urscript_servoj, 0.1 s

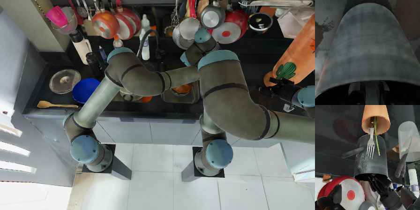R joints 2 -102 121 -73 -38 -133, 353 -556 263, 77 40 -50, -47 89 -1, 87. L joints 35 -39 59 -148 -107 23, 578 -432 150, 11 -64 -76, 99 13 3, 19. Camera -175 -47 972, 47 3 -88, 4 -100 -2
servoj([0.0373, -1.7823, 2.1046, -1.2677, -0.6709, -2.3180]) # right
rq_move(1) # right
servoj([0.6056, -0.6754, 1.0233, -2.5850, -1.8606, 0.3954]) # left
rq_move(201) # left

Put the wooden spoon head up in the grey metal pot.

rq_move(0) # right
servoj([0.6187, -0.7676, 1.0730, -2.5463, -1.8684, 0.3951]) # left
rq_move(199) # left
